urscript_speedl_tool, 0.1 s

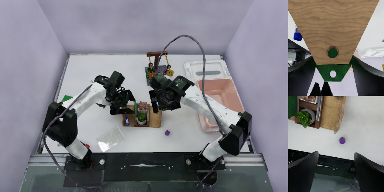R 96 755 383, -7 94 34, 98 0 20, 71. L -62 829 435, 38 93 1, 4 -2 100, 72. Camera 948, 0 86 52, 100 0 0

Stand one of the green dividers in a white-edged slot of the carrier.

speedl(in_tool([0.000, 0.000, 0.000, 0.00, 0.00, 0.00]), a=5) # right
rq_move(56) # right
speedl(in_tool([0.004, 0.005, 0.015, 0.11, 0.03, 0.01]), a=5) # left
rq_move(170) # left
